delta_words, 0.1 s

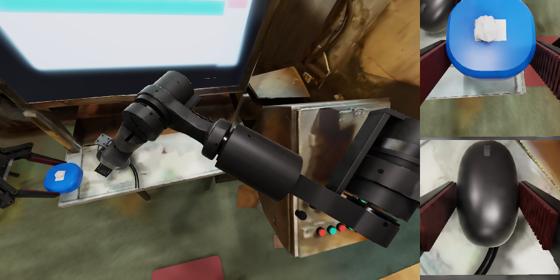R -246 517 219, -48 85 21, 40 0 91, 58. L -339 466 134, 56 82 10, 19 -1 -98, 73. Camera 544, 8 86 50, 100 -10 0

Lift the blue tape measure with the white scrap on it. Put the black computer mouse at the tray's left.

R left 1 down 3 near 1 tipaway 0 close 14 L tipaway 0 close 14
